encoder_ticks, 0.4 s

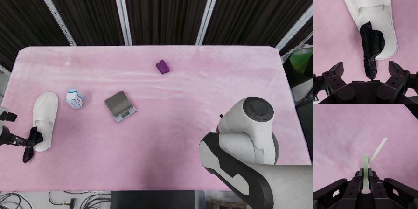R joints 25 -4 -25 -156 -5 153 93, 400 -242 106, 1 -1 -100, -73 68 -1, 9. L joints 40 6 0 -148 3 154 0, 337 537 79, -2 1 -100, -12 -99 -1, 85. Camera 220 -14 861, 38 2 -93, 7 -100 0
2331,1999,1767,268,1993,3785,3105,9,2507,2118,2044,362,2077,3799,2047,85

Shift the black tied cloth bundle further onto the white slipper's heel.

2234,1990,1619,300,1974,3748,2834,0,2510,2120,2041,361,2049,3801,2061,85
